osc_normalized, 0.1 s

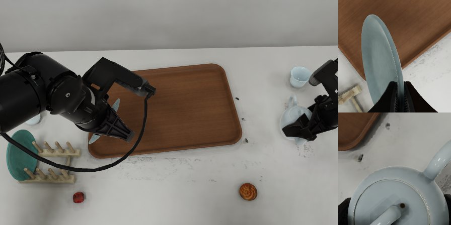R 369 -291 86, 25 46 -85, 65 -73 -20, 73. L 324 125 173, 31 -11 -94, -54 -84 -8, 5. Camera 11 -3 672, 56 1 -83, -1 -100 -2

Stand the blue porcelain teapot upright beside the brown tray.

[0.000, 0.000, 0.000, 0.000, 0.000, 0.000, -0.34, 0.024, -0.078, -0.036, 0.063, -0.044, -0.079, 1.00]
